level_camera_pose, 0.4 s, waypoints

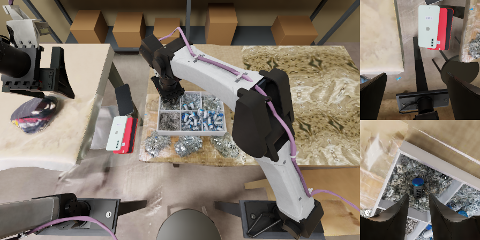R -39 521 330, -12 96 27, 89 -2 45, 28. L -324 338 241, 9 93 35, 100 -7 -6, 83. Camera 571, -1 90 43, 100 1 0
R490630333488596527589498545028 L419585310509593535600493494083

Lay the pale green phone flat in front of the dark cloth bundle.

R491619332487594530592500539070 L424599311517595526598484492082
